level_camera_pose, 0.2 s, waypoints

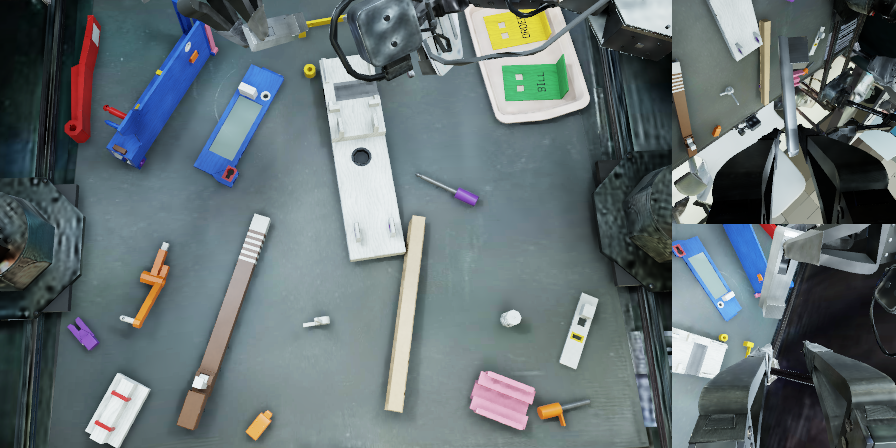R 8 542 365, -72 64 27, -36 -67 64, 21. L -88 557 339, 56 71 -44, 79 -61 3, 9. Camera 874, -1 97 24, 100 1 0
R502636341428564527464433564021 L478639335556571456579439503009

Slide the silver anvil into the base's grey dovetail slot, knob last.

R501638341428565525464434566021 L477638335560574469575435488000
